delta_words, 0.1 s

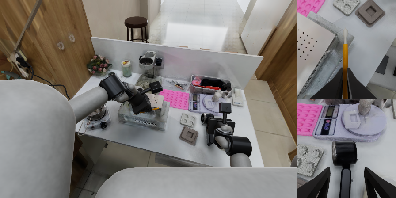R 310 581 406, 12 58 81, 99 0 -15, 48. L -1 496 410, 50 85 16, 30 1 -95, 6. Base. Camera 679, -1 72 69, 100 1 0

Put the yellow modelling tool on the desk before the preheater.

R tipaway 0 close 1 L left 13 down 18 near 32 cw 5 close 6 B500500501
